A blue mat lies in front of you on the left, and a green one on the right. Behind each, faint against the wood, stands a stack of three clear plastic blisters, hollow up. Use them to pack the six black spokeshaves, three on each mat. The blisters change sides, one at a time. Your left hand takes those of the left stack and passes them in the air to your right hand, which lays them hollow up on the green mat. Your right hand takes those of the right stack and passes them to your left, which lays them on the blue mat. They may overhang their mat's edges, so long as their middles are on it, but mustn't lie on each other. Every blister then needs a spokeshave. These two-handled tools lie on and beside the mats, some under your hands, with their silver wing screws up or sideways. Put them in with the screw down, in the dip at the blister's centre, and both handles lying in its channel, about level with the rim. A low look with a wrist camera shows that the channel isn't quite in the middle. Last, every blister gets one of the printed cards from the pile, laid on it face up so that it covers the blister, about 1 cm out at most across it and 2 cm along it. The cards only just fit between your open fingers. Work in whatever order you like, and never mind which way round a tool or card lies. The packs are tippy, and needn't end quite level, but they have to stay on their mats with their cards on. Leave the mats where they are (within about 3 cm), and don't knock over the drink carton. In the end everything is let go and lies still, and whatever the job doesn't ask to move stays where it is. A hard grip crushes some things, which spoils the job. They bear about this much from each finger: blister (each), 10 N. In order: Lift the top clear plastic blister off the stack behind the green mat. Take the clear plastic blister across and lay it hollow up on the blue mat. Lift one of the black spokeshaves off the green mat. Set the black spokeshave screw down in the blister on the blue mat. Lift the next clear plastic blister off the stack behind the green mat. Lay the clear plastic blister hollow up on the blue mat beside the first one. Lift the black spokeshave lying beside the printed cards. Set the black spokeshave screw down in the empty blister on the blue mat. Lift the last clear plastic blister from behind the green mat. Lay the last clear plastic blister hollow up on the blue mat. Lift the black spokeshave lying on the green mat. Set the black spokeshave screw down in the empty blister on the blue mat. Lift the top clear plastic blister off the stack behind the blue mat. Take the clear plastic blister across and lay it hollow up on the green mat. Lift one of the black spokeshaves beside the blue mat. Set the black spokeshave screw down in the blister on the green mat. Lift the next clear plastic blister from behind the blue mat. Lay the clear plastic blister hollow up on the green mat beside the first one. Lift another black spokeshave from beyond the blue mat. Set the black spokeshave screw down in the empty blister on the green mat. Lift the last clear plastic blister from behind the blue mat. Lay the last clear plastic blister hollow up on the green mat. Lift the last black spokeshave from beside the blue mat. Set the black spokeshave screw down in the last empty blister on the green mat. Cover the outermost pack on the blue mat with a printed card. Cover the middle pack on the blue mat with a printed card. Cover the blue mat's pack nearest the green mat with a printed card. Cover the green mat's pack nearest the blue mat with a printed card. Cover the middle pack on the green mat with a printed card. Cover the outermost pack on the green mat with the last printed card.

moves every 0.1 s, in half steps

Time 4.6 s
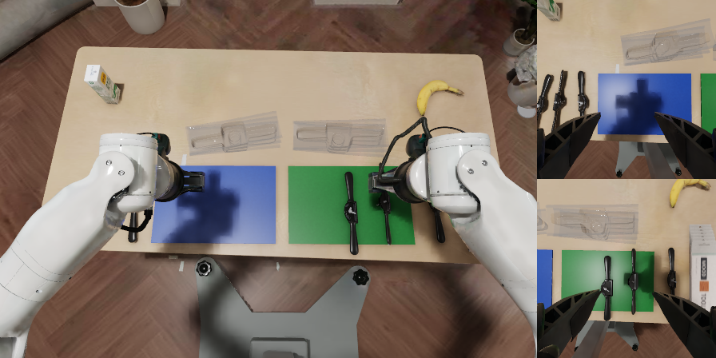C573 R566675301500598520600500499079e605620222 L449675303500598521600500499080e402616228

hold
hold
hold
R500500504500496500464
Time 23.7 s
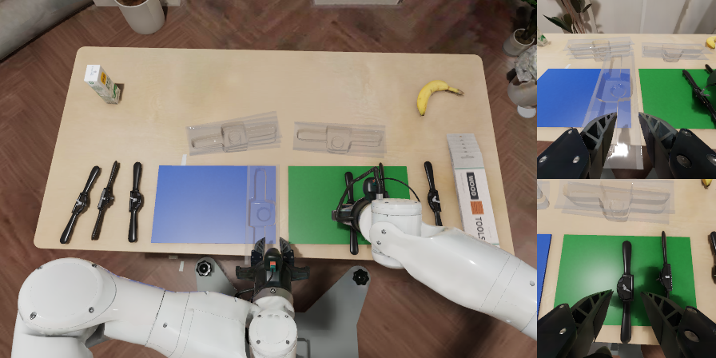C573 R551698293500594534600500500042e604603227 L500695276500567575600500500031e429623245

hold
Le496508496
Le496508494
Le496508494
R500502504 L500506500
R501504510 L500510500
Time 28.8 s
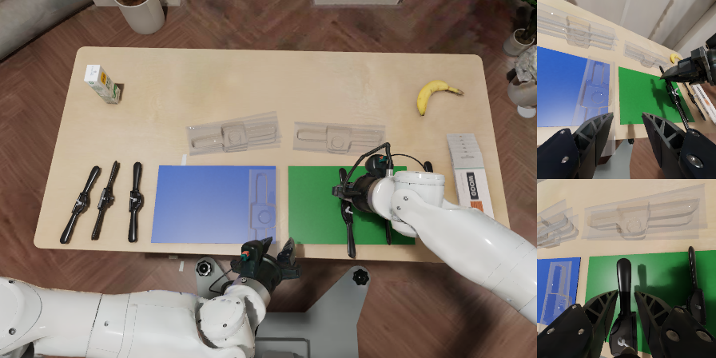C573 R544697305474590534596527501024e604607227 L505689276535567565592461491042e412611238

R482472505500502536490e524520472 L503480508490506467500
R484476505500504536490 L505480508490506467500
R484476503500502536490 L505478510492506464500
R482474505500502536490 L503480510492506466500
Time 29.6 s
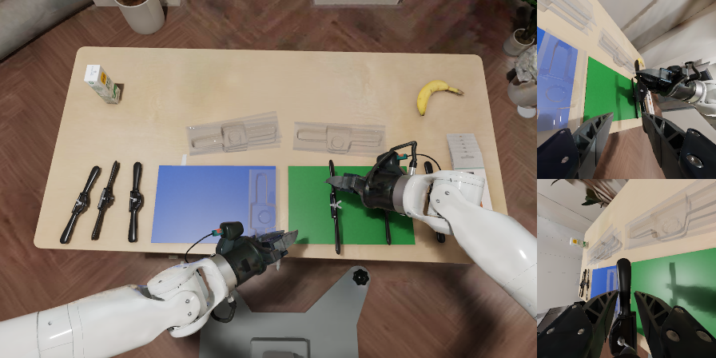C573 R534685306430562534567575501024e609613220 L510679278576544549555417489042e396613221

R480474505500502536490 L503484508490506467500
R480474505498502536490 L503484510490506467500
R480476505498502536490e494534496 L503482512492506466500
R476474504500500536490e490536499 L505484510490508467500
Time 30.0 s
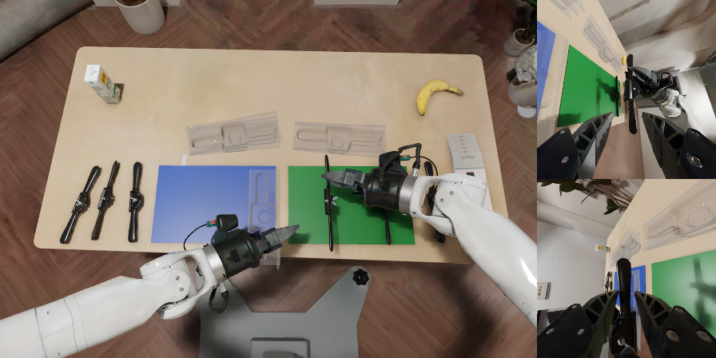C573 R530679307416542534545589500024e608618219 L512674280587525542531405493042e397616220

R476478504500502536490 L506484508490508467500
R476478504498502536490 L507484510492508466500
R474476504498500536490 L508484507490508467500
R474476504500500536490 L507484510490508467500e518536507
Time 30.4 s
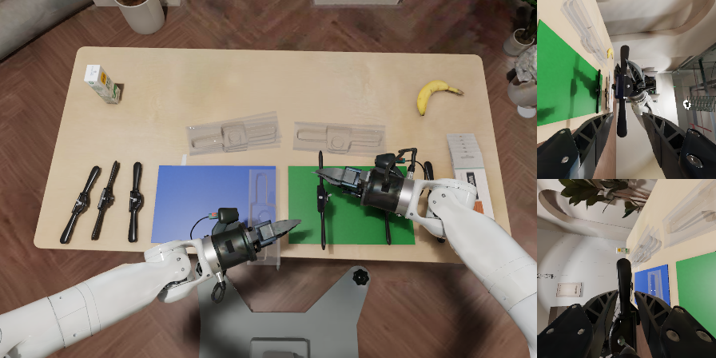C573 R525673308408518534520598500024e605624220 L514669281594504535505400499042e399620222

R480482503500500528490 L502494506495504482500e510526501
R486488501499500520490 L498506502
R488486503499500516490
R488486503499500516490
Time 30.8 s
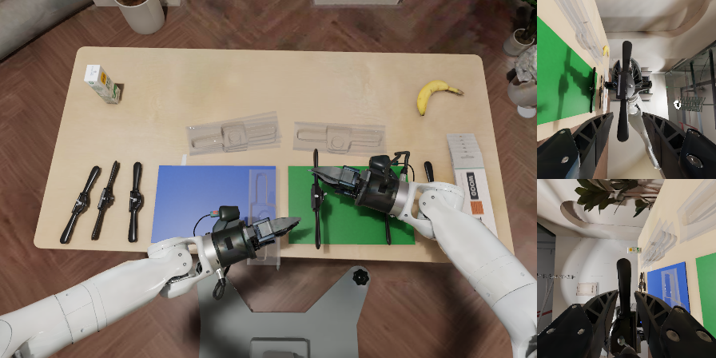C573 R522671308406505534505600500024e602628221 L514669282594500534500400500042e400622223

R490486505501502516490
R494492502501502508490
R498496502
R498494502
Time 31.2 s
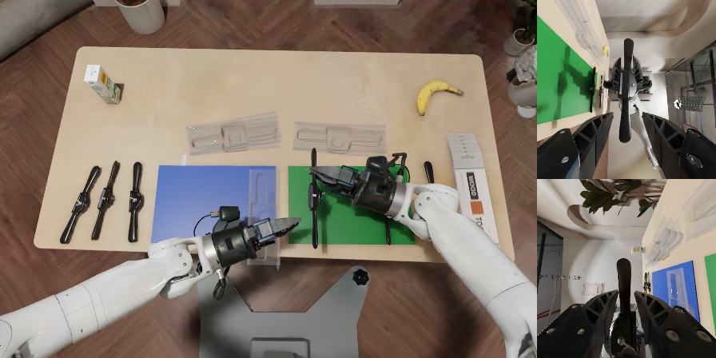C573 R521670308406501535501600499024e600630222 L514669282594500534500400500042e400622223

R500494504
R500494504
R500494502
R500496502
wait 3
L504500502
L510500503502498500500
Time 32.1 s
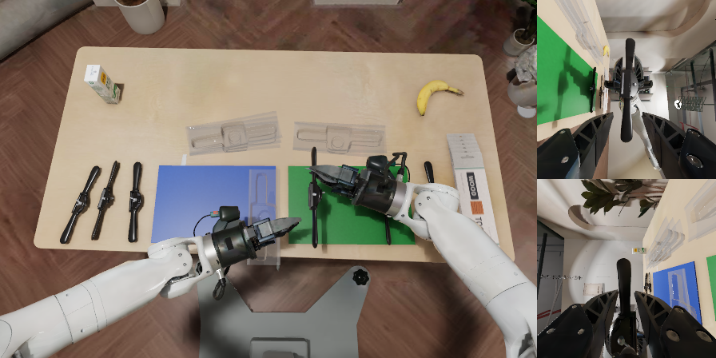C573 R521669308406500535500600500024e600630222 L514669282594500534501400500042e401623223

L518502505506498498500
L524504506506498498500
L527504508
L522502507502498500500
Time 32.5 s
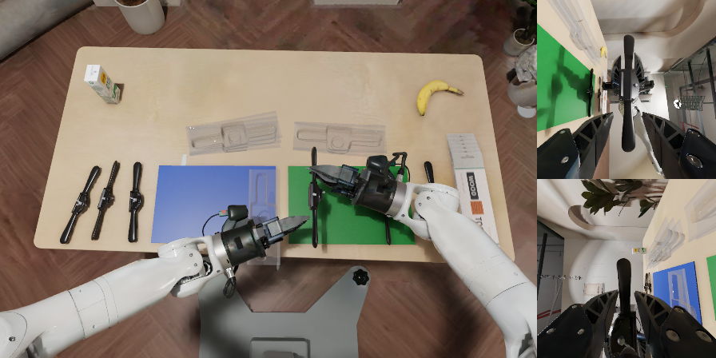C573 R521669308406500535500600500024e600630222 L518670283593498536500400496042e403625225

L516500505
L514500503
L512500505
L510500505
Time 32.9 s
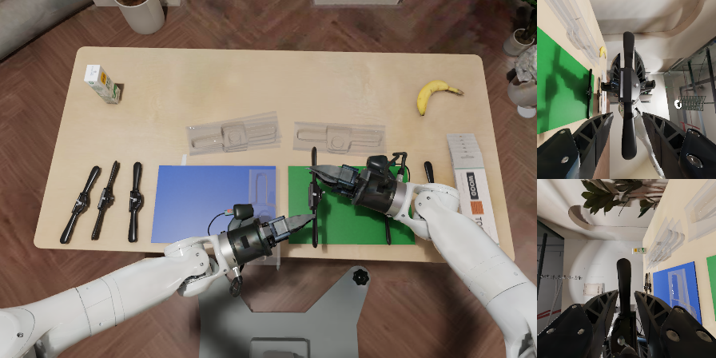C573 R521669308406500535500600500024e600630222 L521670284593498536500400496042e405626226

L510500505
L510500505
L510498505
L506498504
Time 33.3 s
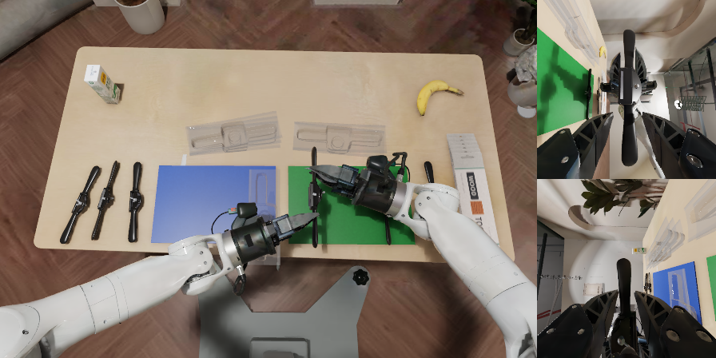C573 R521669308406500535500600500024e600630222 L523670284593498536500400496042e406626227

hold
hold
hold
L500500502502500500460
L500500502502500500460
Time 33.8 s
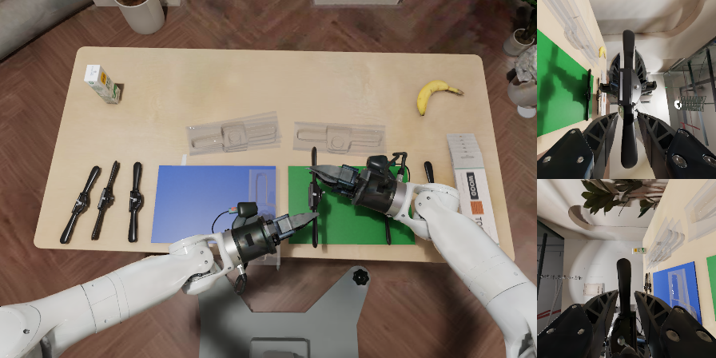C573 R521669308406500535500600500024e600630222 L523670285593498536500400496026e406626227

L500500500500500500473
L500500498500500500478
L500500498500500500477
L500500498500500500477
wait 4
R500500500500500500520
R500500500500500500520
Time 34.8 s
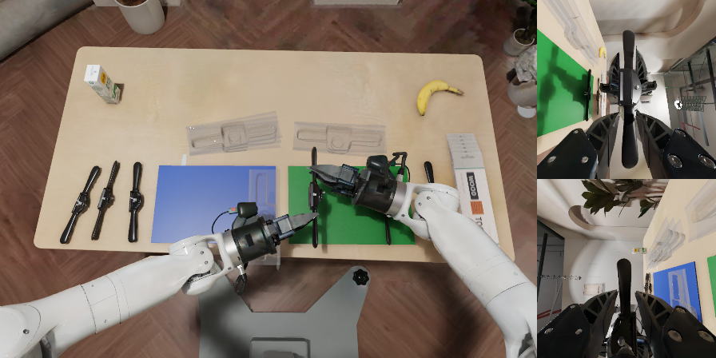C573 R521669308406500535500600500033e600630222 L523670285593498536500400496024e406626227

R500500500500500500516
hold
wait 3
R502502498
R506502498
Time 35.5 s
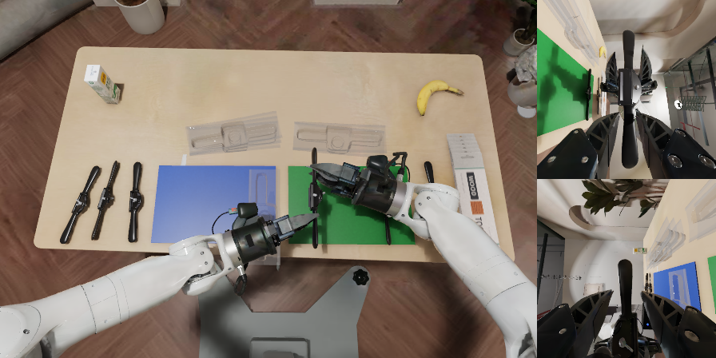C573 R521669308406500535500600500042e601629222 L523670285593498536500400496024e406626227

R518502493
R529502490 L498500502
R537504490502496494500 L488500501
R537508490505492492500 L478500499
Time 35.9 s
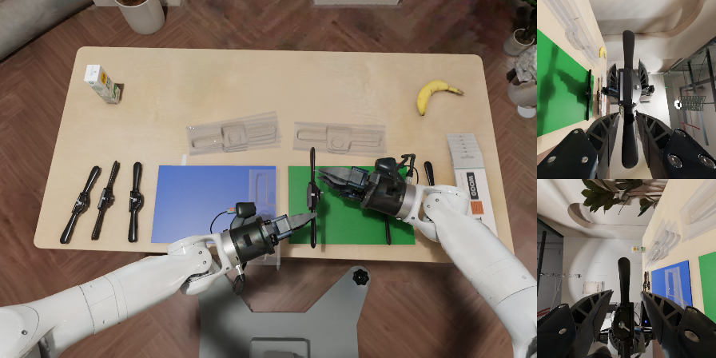C573 R526670306406501533502600501042e602628221 L521670285593498536500400495024e405626227

R534506502511490485500 L468506500499500508490
R526508506513488479500 L466510496499500516490
R517502511517484477500 L468512496500500524490
R513502511518482475500 L474516496500500530490
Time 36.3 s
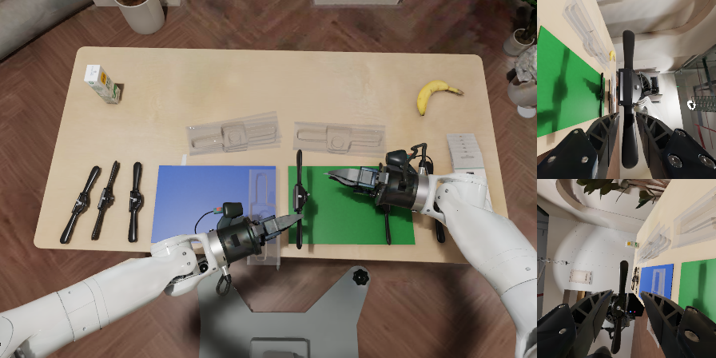C573 R532672306404513524516598512042e600625224 L515673284592512537514401496024e401621223

R511500509518482473500 L478516495500500534490
R508500505518480473500e482462531 L478518495500500536490
R508498503518480475500e486462527 L478516495500500536490
R508500501520480473500 L478516497500500534490
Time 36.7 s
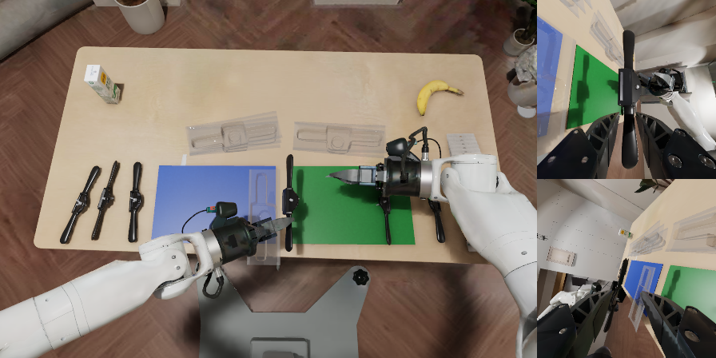C573 R534673306405529512532591528042e597620230 L509678284586536537540408497024e397615221

R510500503520482473500 L480516495498500534490e491488491
R512502505518482473500 L480518495498500536490e494492494
R513504509518480475500 L482516495500502536490
R513506511520480475500 L480516495500502536490
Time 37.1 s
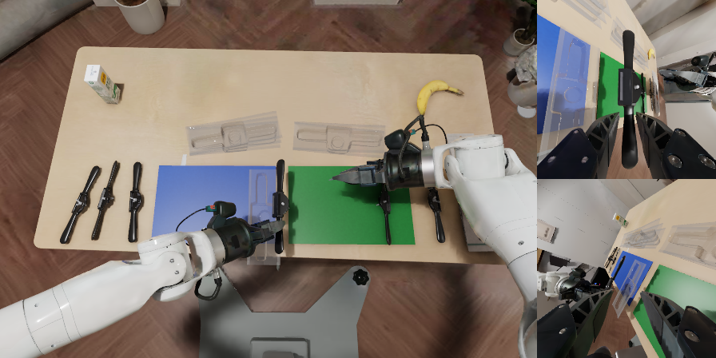C573 R537675307411546505543578545042e594614233 L504683283572559536564423498024e396613221

R513506511520482473500 L482516497500500536490
R515506511518482473500 L484518493500500536490
R515506511518480475500 L482518493500502536490
R515508513518480475500 L482518495498502536490
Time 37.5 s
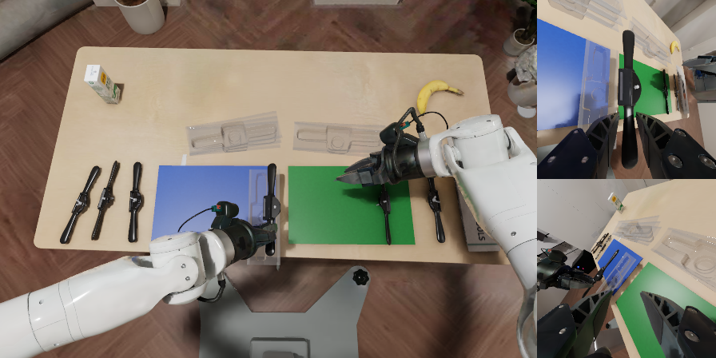C573 R540678309421562500549562561042e591610236 L499688282553577536582443499024e399610225

R515508515518480473500 L484516497498500536490
R515508515518480473500 L488514495498500534490e528504532
R515508517518480475500 L490512495498502536490e532506534
R519510517518482475500 L494510496500502536490
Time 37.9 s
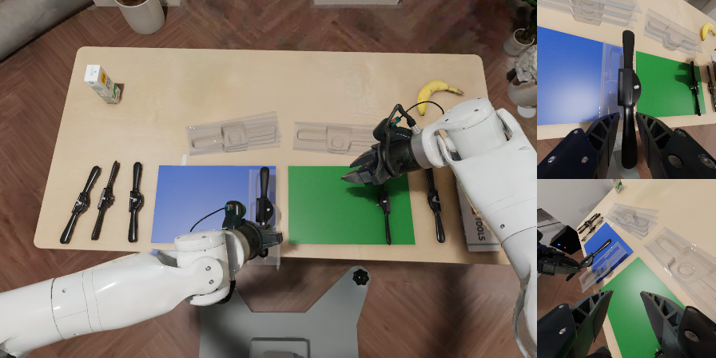C573 R544681311435576499550544575042e587606239 L495691281530589535595468499024e405610232

R519510519518482473500 L496506498500500534490
R517508521518480473500 L494506498498500536490
R516510525518480473500 L494506498498500538490
R518510529520480473500 L496506498498500536490
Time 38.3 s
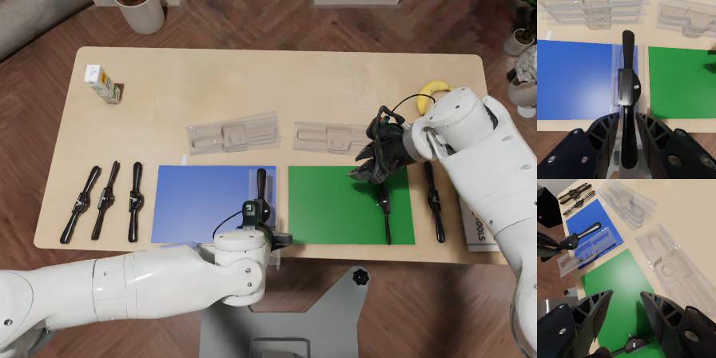C573 R548684316451587502545523586042e584603241 L493692281505594534600494500024e416609241

R520510533518480475500 L498504500499502520490
R520510533518480475500
R520514535518480473500
R518512533518480473500
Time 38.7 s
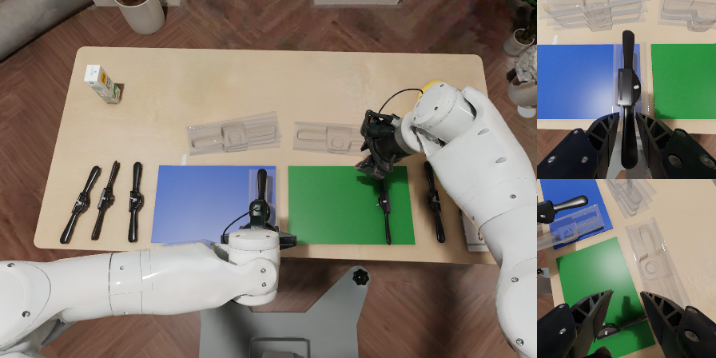C573 R553687323467594508534503594042e579602243 L493693281501594534600499499024e420609244

R516510535518482473500 Le506484506
R514508531516482475500 Le506480506
R505504520511488485500
R505502518511488485500
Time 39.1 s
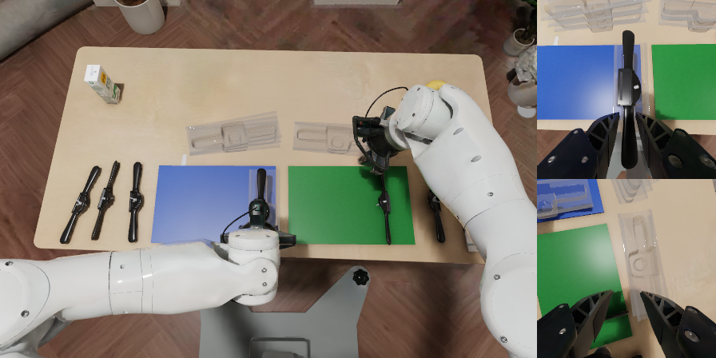C573 R556689328481597516524489596042e575601244 L493692281501594534600500499024e420607244

R509504519511486481500
R503502516511488483500
R503502516513488483500
R507502514513486481500 Le506482506
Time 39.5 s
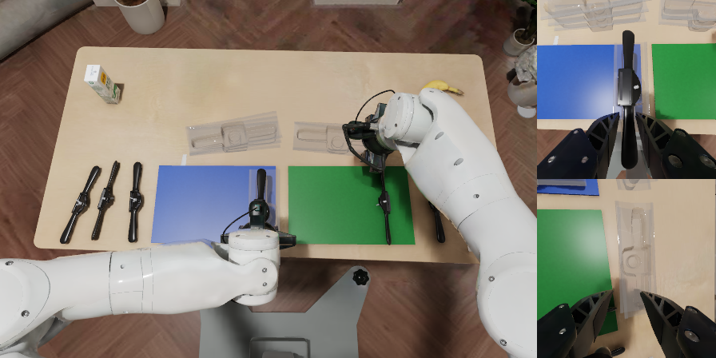C573 R557690332491597523513478597042e574600244 L493693281501594534600500499024e420606244

R509502511511488483500 Le506482506
R507500510513486479500
R507502510516482475500
R502500504509488485500e510496497
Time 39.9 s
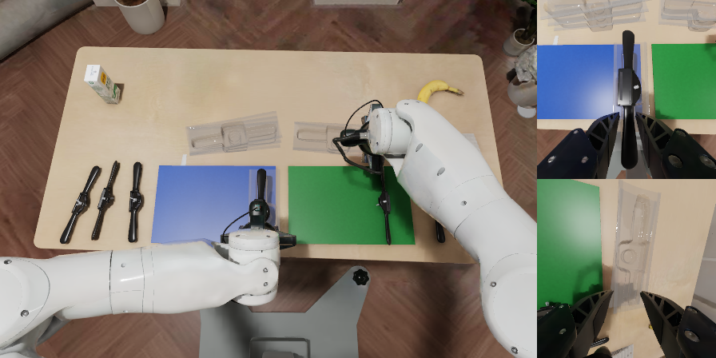C573 R558690334502595532498468595042e574597244 L493693281500594534600500499024e421605245

Re508504497
hold
hold
hold
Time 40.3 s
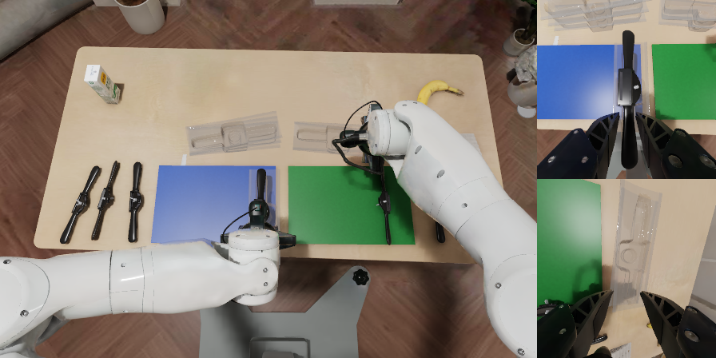C573 R558690334503594533497467594042e575598244 L493693281500594534600500499024e421604245

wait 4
R500506500 L500504500
R500512500498502502500 L500510500
R500526502496506504500 L498522502502500500490
R496536504496506504500 L496530504504500502490
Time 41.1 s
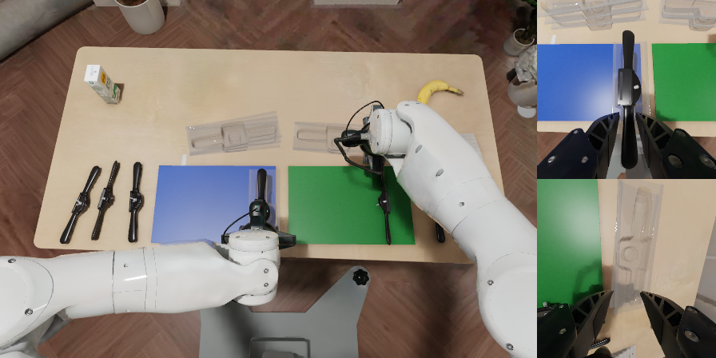C573 R559693334502595531501469595042e574600244 L493695282501594535600500499024e421605245

R494528500 L496522500
R494524500498502502500 L498518500
R496522504 L500518502
R496526502498502502500 L498520500502502500490
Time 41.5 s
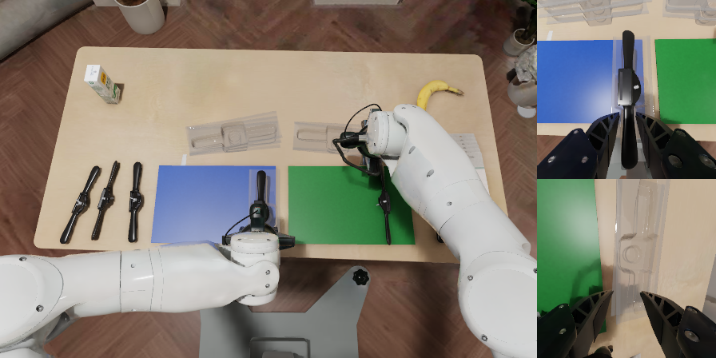C573 R559698335501595530504470595042e571605245 L493699282500593536600500499024e422607245

R494516502 L498514500
R494512504 L498512500
R494512504 L498512502
R494512502 L498510500
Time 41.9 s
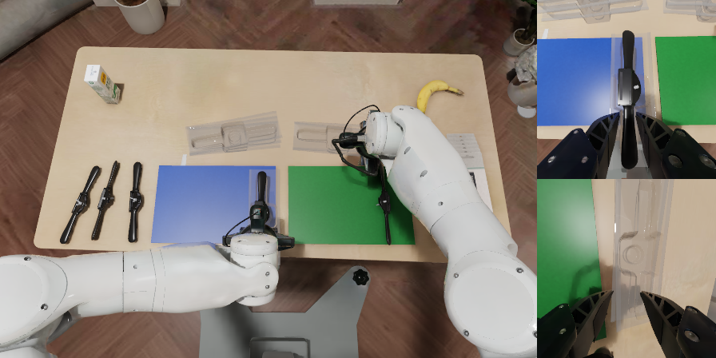C573 R559701335501596529505471595042e569608245 L493701282501593536600500498024e423608245

R494510502 L498508500
R496510504 L500510500
R496510502 L500510500
R496510502 L500510500
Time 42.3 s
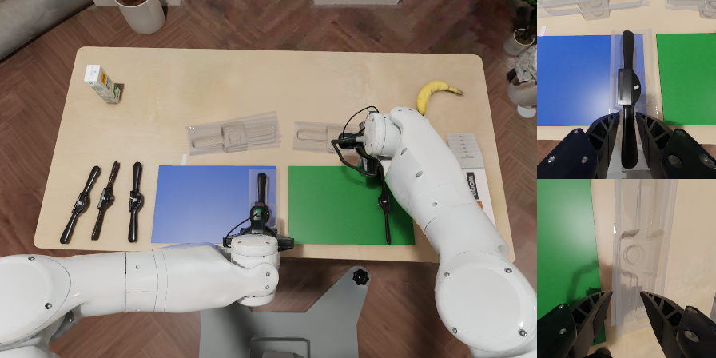C573 R559703336501596529505471595042e567610245 L493703282501593536600500498024e423609245

R494506502 L498506502
R494502502 L498504500
R496500500
hold
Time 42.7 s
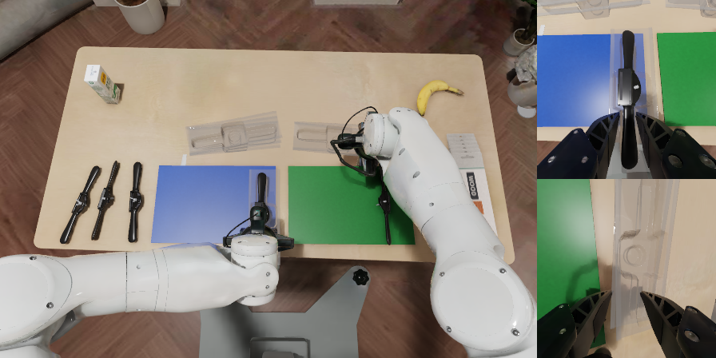C573 R559704336501596529505471596042e567611245 L493703282501593536600500498024e423609245

hold
hold
hold
R498498502500500500485 L500500500500500500540
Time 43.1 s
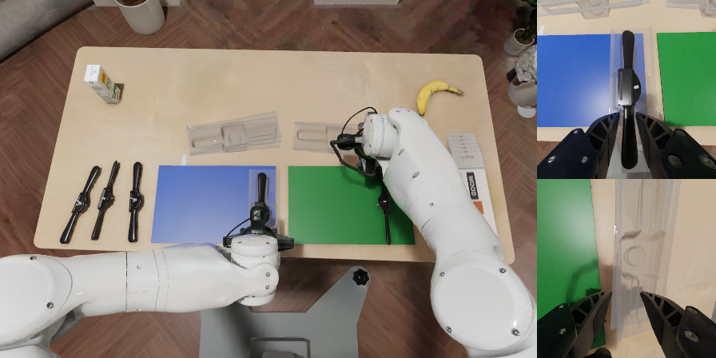C573 R559704336501596529505471596039e567611245 L493704282501593537600500498027e423609245

R498498502500500500485 L500500500500500500540
R498500500500500500491 L500500500500500500534
L500500500500500500514
hold
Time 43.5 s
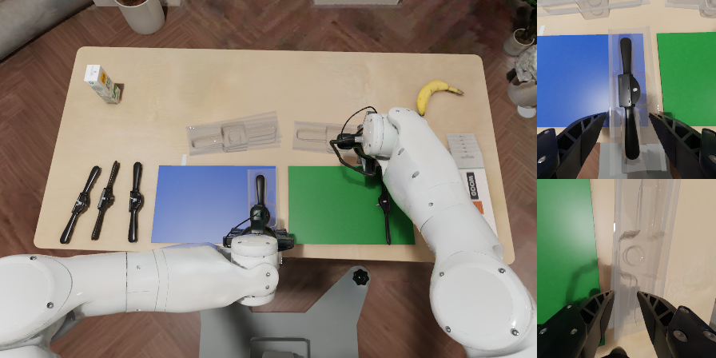C573 R559704336501596529504471596031e566611245 L493704282501593537600500498063e423609245

hold
R500500500500500500507
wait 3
L500494498
L500486496
R500496500 L500470496
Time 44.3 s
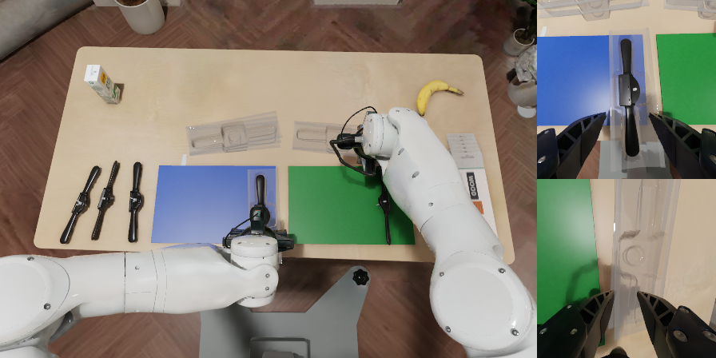C573 R558703336501596529504471596031e567611245 L492702281501593536600500498063e422608245

R500494500 L500460494500504500500
R502482502 L502454498500512498500
R504474502 L502452500502518498500
R502460500 L500456506502526498500
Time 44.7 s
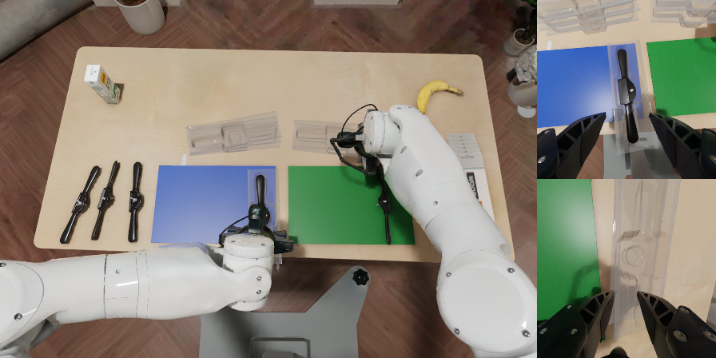C573 R558700336501596529504471596031e568608245 L493693281505593536599499487063e418604243

R498450498 L501462510502534498500
R491450491502500504500 L497466514504534498500
R485456483 L497468512504534498500e469492478
R476470471500500506500 L499470512502534500500e471494478
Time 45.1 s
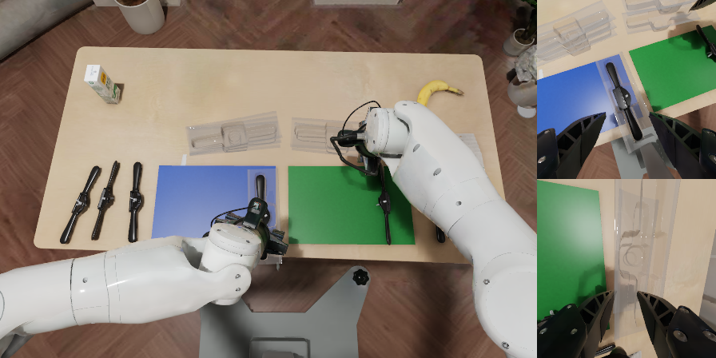C573 R556693332499596529505471596031e575600244 L493686283516592535592498462064e412600239

R468478466501500510500 L501470512502534498500
R467484460501498510500 L499468514504534498500
R467484458501498510500 L495468514504534498500
R465484458501498510500 L499468514502534498500
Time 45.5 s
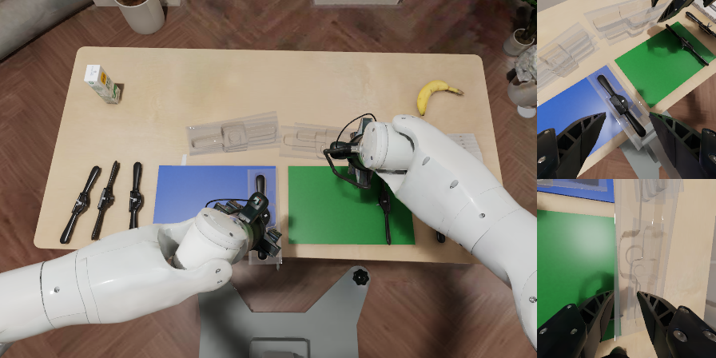C573 R548690324493595529506471596031e582595241 L493680285527591530579497438064e408598235

R465484460501498510500 L497468516502534498500
R465484460501500510500e537498482 L497466516504534498500
R467484458501500510500e537502482 L495468514504532498500
R465488456501498510500 L497468514502534498500
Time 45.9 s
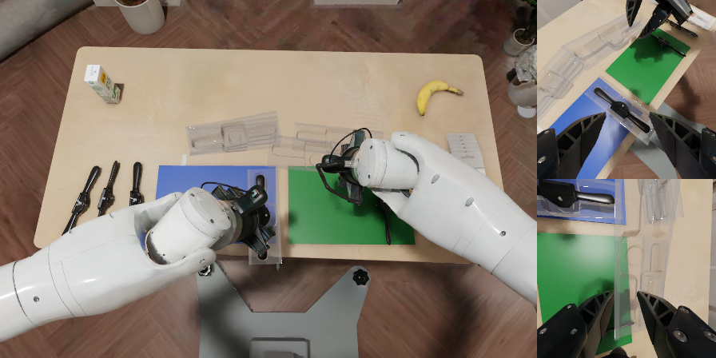C573 R541687316486594530507471595031e589593238 L494674287536590524560497420064e405595233

R465490456499498508500 L497468514502534498500e502466498
R463486458501498510500 L497468516502532498500e508458501
R465486460501500510500 L495468516504534500500
R467488458501500510500 L497468516504534500500
